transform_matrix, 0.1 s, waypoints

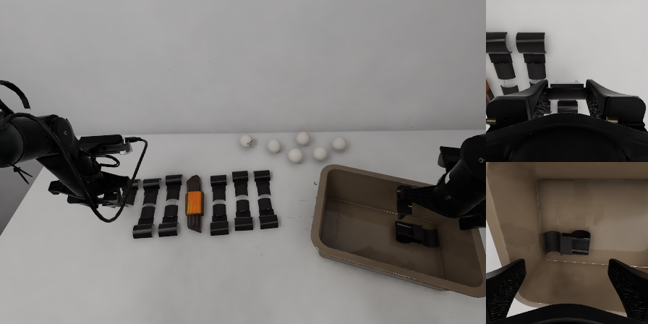R 285 -327 111, 13 -15 -98, 30 95 -11, 99. L 341 328 99, 14 1 -99, -7 100 0, 42. Camera 17 31 586, 66 1 -75, 0 -100 -2
right matrix: -0.946 0.296 0.133 0.285 0.275 0.949 -0.153 -0.327 -0.172 -0.108 -0.979 0.111; gripper: 0.099
left matrix: -0.988 -0.066 0.141 0.341 -0.066 0.998 0.007 0.328 -0.141 -0.002 -0.990 0.099; gripper: 0.042

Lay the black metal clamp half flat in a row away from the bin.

right matrix: -0.946 0.299 0.128 0.284 0.279 0.948 -0.154 -0.327 -0.168 -0.109 -0.980 0.110
left matrix: -0.988 -0.069 0.137 0.341 -0.068 0.998 0.008 0.328 -0.138 -0.002 -0.990 0.099; gripper: 0.032
